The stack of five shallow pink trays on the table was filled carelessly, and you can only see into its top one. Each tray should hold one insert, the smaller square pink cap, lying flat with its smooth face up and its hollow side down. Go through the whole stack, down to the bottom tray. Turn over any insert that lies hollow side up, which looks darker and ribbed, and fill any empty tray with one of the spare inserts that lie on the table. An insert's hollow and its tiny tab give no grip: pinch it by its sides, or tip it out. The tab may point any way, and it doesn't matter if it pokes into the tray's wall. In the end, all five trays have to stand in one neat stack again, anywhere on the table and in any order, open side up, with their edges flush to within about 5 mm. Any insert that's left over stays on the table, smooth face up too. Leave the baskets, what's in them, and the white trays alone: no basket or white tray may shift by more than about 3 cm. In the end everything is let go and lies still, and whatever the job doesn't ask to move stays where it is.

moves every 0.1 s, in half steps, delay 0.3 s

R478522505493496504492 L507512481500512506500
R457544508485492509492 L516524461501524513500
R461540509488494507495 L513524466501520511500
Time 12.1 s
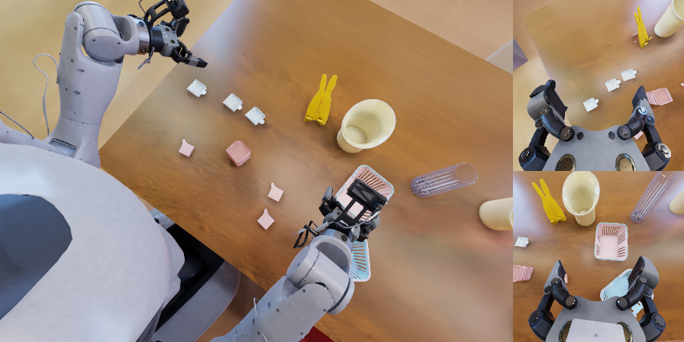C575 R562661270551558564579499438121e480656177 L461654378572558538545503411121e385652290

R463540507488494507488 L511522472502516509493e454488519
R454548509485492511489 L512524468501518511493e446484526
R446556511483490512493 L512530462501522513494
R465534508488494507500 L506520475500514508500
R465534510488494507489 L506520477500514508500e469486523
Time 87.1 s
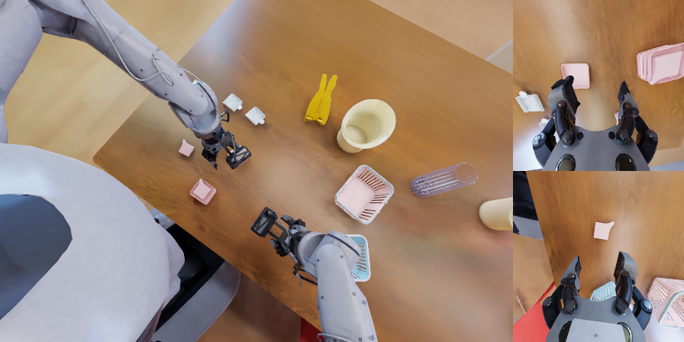C575 R518695252465591524558500582065e539607163 L478704312522594474425499434076e410590349

L513502516500502498505
L511504513500504500505
L511504513
L511502513
L508502510500502500500
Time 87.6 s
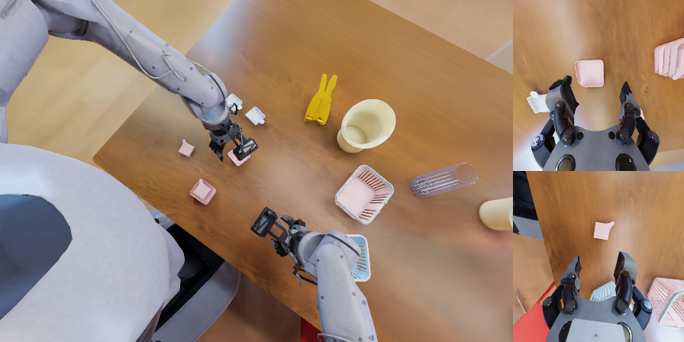C575 R518695252465591524558500582065e539607163 L482705317521594473423499437081e413591348

L508502510
L508502510
L504502507
hold
hold
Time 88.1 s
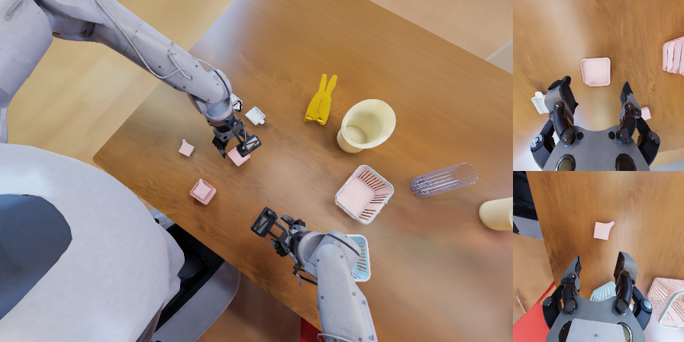C575 R518695252465591524558500582065e539607163 L484706320521594473422499437081e415592347

hold
L503514495500504500500
L506528491
L505538487500504500500
L505540489
L503536488500504500500
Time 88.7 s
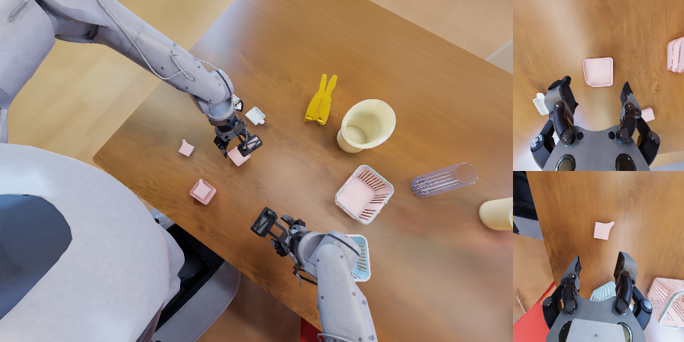C575 R518695252465591524558500582065e539607163 L485708320520594473421499439081e416594346

L502534490
L501520496
Re505490505 L498508500
Re505490505 L500500502500500500466
L500500500500500500466
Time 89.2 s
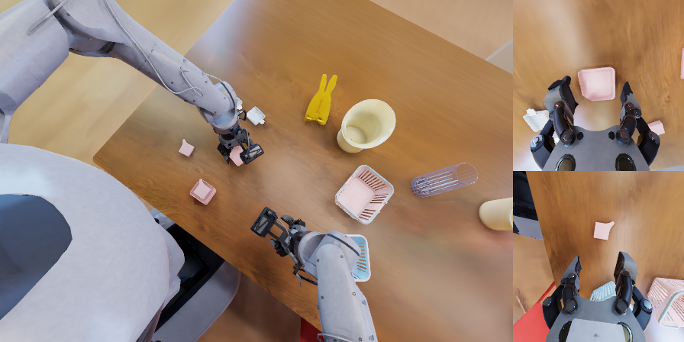C575 R518695252465591524558500582065e540606163 L486716317520594472419499441081e420599344

L500500502500500500477
L500500502500500500486
L500500502500500500486
L500500500500500500486
R489526512497506495500 L500472500
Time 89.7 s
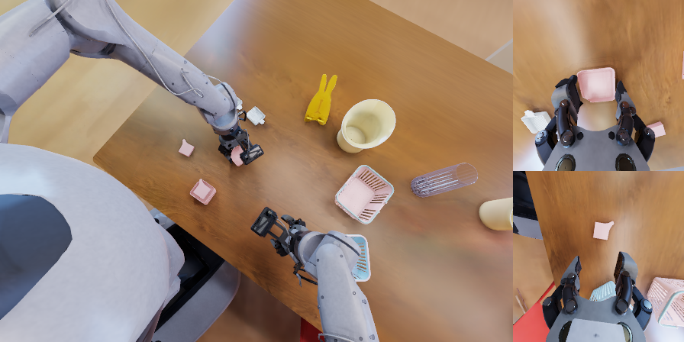C575 R518695252465591524558500582065e540606164 L487716317520594472419500441062e420599344

R476552521494510492500 L500444500
R470540511495504497500 L504454501
R476530506494500499500 L490456489500498500490e467484514
R485534511495504495500 L473446477500494502490e452480519
R479536511495504495500 L476440471499494498490
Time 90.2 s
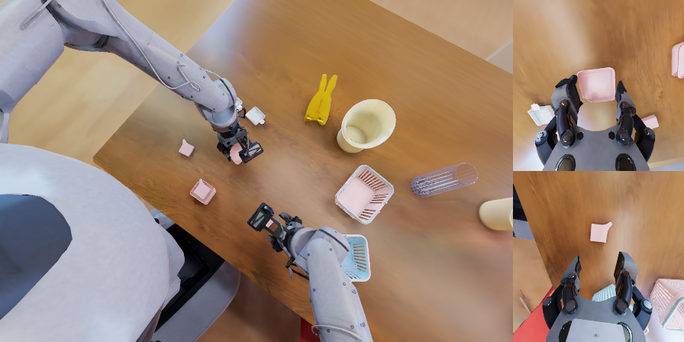C575 R515701254470592524562500579065e540609168 L487709318520594472419500441062e417595346

R485522502 L466460465499492498490
R492508500 L451480457498490500490
L440488450498490501490
L463492468500494500490
L461492467498494500490e464508503
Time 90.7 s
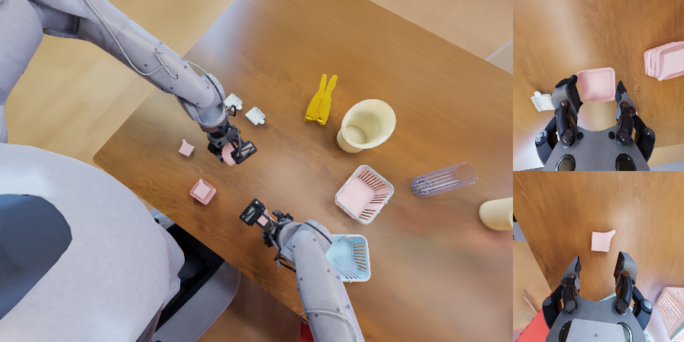C575 R513706256473594522564500577065e541612172 L478700311522594474424500435062e407591349

L452492461500490500490e454512503
L439492448498488501490
L464492464498494500490
L463494468498494501490
L459494467500490500490
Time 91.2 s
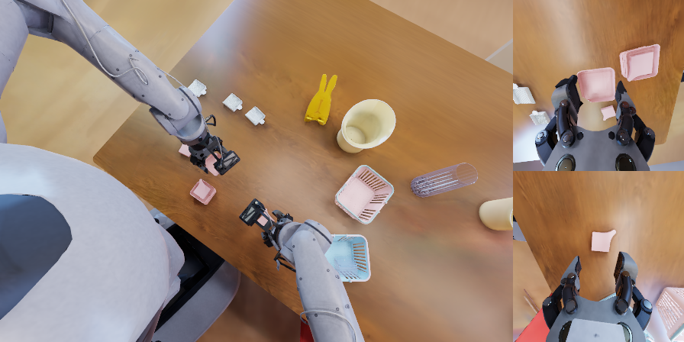C575 R512707256474594521563500577065e541613172 L466698301524594476430500429062e398592350

L453494459498492501490
L461494467
L474496479500496500490
L480496483e480510497
L480496483500496502490
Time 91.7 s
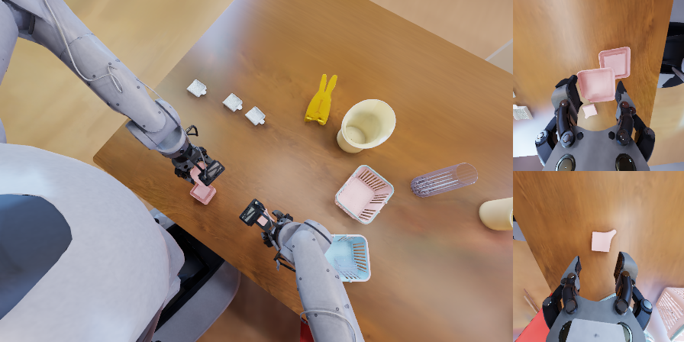C575 R512707256474594521563500577065e541613172 L457697294525594477434499425062e391593350

L484496483
L487496486
L488498489498498500490
L488498491
L486498488500498500490
